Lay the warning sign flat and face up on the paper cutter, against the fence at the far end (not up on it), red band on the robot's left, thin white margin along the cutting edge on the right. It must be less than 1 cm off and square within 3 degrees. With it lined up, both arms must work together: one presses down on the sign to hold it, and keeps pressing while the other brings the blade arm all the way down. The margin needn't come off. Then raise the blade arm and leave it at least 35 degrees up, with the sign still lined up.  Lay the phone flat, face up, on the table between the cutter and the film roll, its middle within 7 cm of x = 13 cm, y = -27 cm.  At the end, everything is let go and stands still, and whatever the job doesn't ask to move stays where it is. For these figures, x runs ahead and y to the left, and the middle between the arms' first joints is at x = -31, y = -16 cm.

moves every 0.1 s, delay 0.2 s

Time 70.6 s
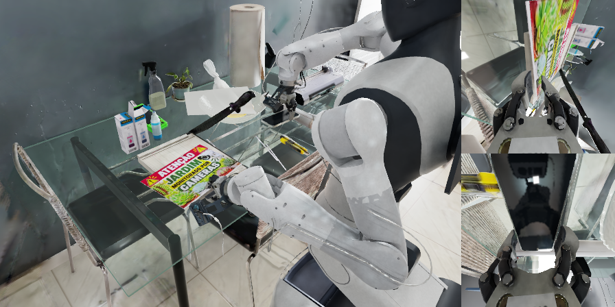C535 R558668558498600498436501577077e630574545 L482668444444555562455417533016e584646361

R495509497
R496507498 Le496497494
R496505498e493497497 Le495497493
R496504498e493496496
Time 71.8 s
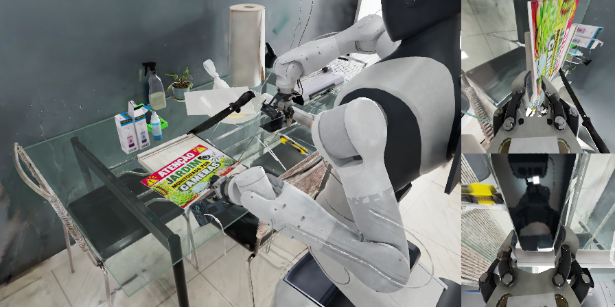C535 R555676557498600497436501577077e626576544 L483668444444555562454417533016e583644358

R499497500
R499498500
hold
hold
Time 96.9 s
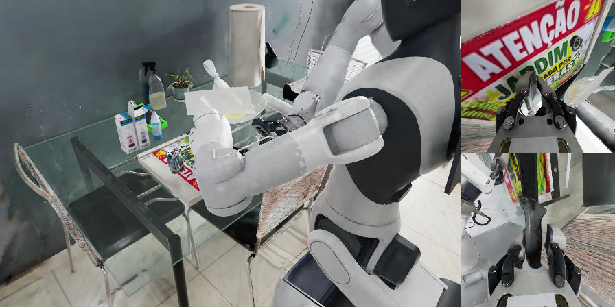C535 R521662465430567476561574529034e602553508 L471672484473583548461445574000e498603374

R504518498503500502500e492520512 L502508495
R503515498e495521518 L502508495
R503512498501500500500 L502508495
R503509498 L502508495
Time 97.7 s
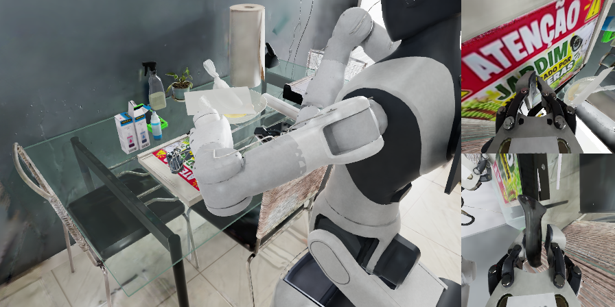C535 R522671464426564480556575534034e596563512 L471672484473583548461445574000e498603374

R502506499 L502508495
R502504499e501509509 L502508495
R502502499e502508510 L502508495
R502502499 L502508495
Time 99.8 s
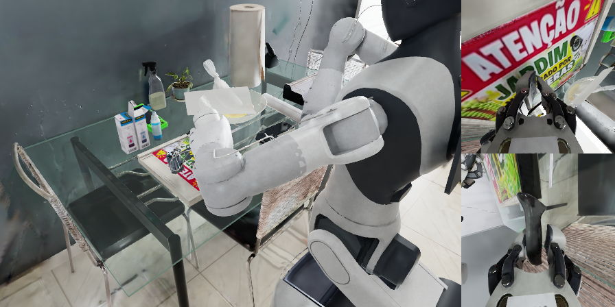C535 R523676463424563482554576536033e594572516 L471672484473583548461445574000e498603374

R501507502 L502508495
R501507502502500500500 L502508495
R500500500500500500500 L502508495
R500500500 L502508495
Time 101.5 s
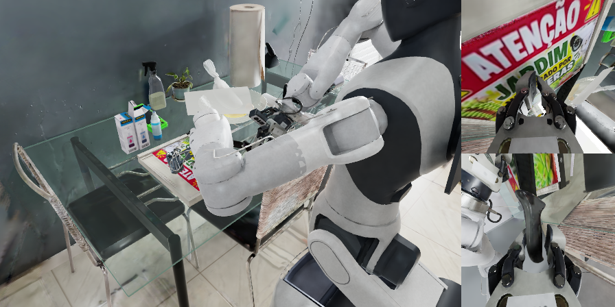C535 R522649465440573466570568521033e612559527 L471672484473583548461445574000e498603374

R477448519490501495500 L502508495
R476448521491502495500 L502508495
R473449524491502495500 L502508495
R472450525491502495500 L502508495
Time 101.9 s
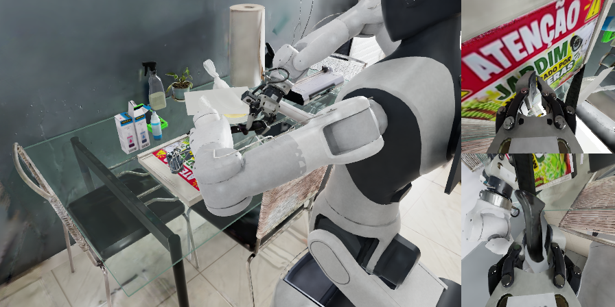C535 R518632470451575455579560512033e616557528 L471672484473583548461445574000e498603374

R470453526490502494500 L502508495
R470455526490502494500 L502508495
R477472518495502499500e485501487 L502508495
R486488508499502503500e495496491 L502508495
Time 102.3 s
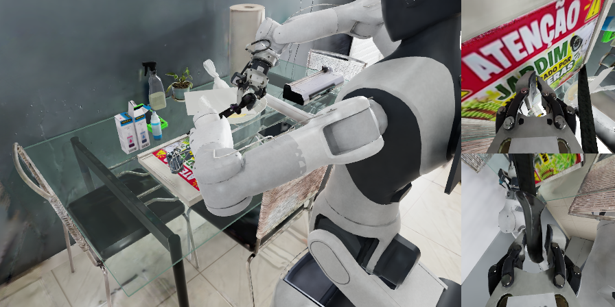C535 R511615478461574445587549505033e612558526 L471672484473583548461445574000e498603374

R495498502 L502508495
R496497501 L502508495
R496497501 L502508495
R496497502 L502508495
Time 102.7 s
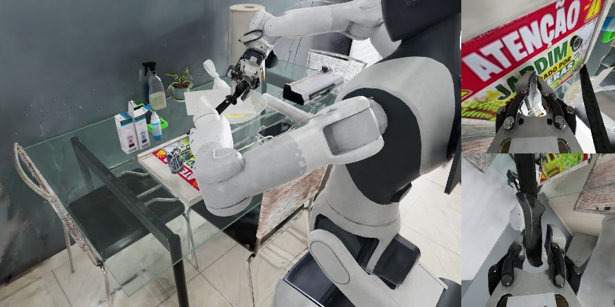C535 R507610481461572443587549502033e609558524 L471672484473583548461445574000e498603373

R496497501 L502508495
R496497501 L502508495
R496497502501501501529 L502501495
R496497501501501501529 L502493495
R503488510501500501519 L499481490499500500514
R510479518e513483495 L495469488500499501509
R515474524e519478496 L491469483500499501522
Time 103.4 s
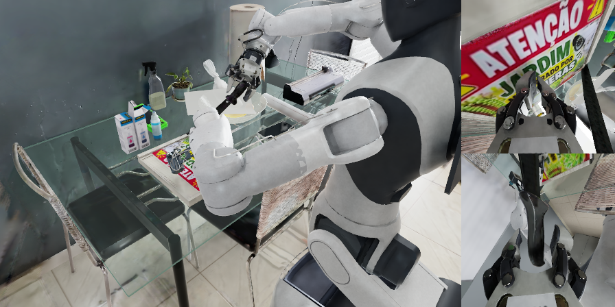C535 R507610481461572443587549502060e610557523 L472671482474585547460447575001e499601372

R518479528 L490474481501500501516
R521482528 L490478478501500500511
R514488517 L493486486
R515491518 L493485486500500501518
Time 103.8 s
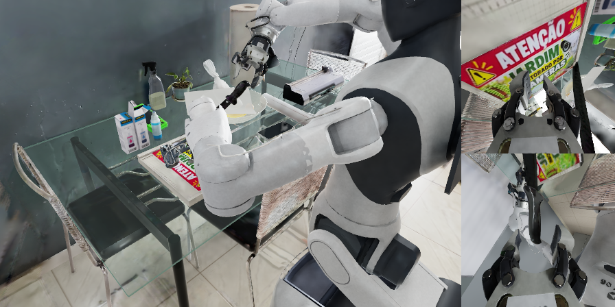C535 R512602489460572443587550502062e615552523 L470661476474584547460446574023e500596367

R521492521e518487498 L494483483500500500518
R521490526e519486497 L490480481500499501511
R516493521 L493485486
R508497511 L495487488500500500518
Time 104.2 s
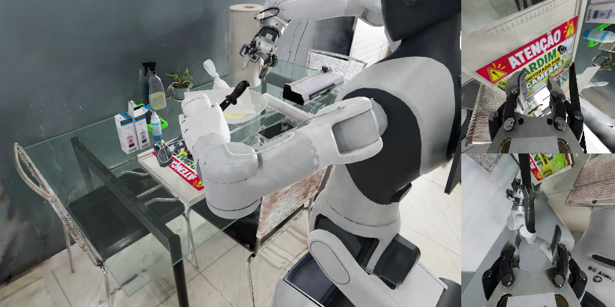C535 R520597497460571442587550502062e622548524 L467654469474584547460446574041e503591361

R502499503 L495488488500500500518
Re497489485 L495488489500500501512
Re496487481 L496491491
R501501504 L497493493
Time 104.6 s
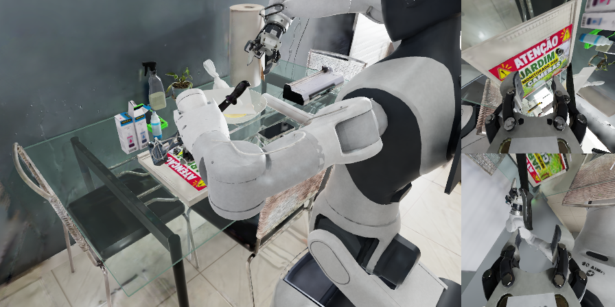C535 R523595501460571443586550502062e625546523 L464649464474584547460446574058e505588357

R500500503 L497494494
Re496492486 L498495495
Re494490481 L498495496
R501500503 L498496496
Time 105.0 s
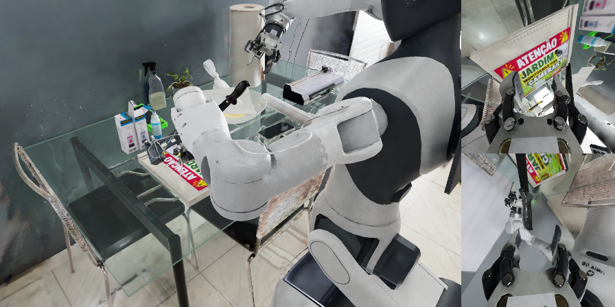C535 R523595501460572443587550502062e624543520 L463647461473584547460446574059e506586355

R500499502 L498496496
L498496496
Re496494486 L499497498
Re496494487 L499498499
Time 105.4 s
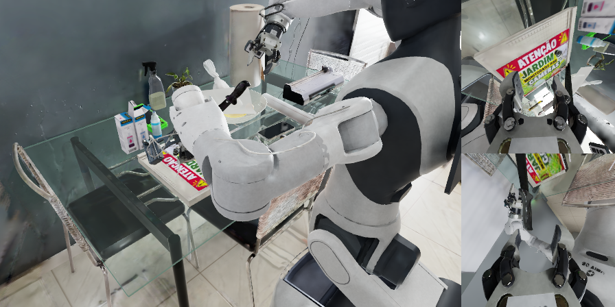C535 R523596501460572444587550502062e623541516 L463645460474584547460446574059e507585354

R501501502
hold
hold
hold
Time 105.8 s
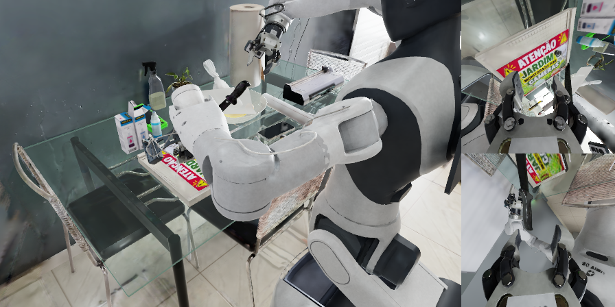C535 R523595502460572444587550502062e622540514 L463645460473584547460446574059e507585354

hold
hold
hold
hold
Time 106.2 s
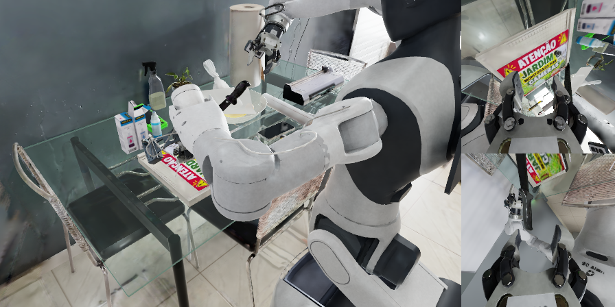C535 R523595502460572444587550502062e622540513 L463645459473584547460446574059e507585353

hold
hold
hold
hold
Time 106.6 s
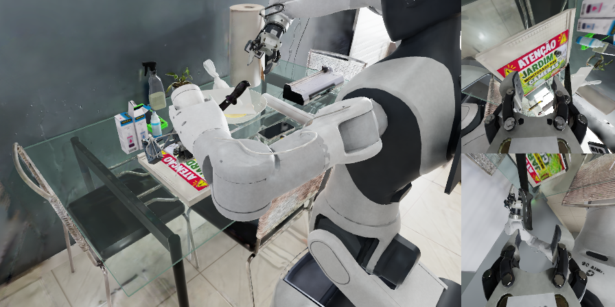C535 R523595501460572443587550502062e622540513 L463645459473584547460446574059e507585353

hold
hold
hold
hold
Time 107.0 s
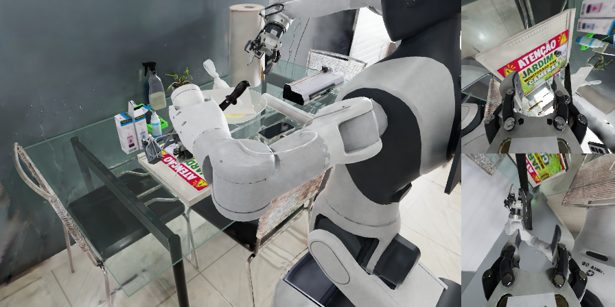C535 R523595501460572443587550502062e622540513 L463645459473584547460446574059e507585353

hold
hold
hold
hold
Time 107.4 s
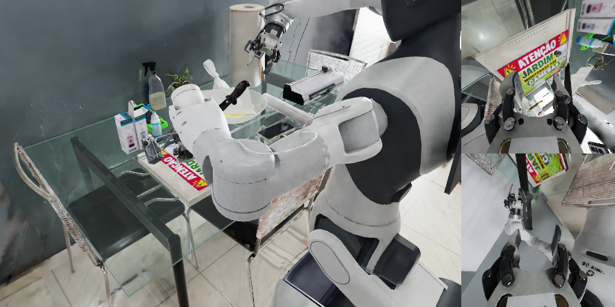C535 R523595501460572443587550502062e622540513 L463645459473584547460446574059e507585353

done
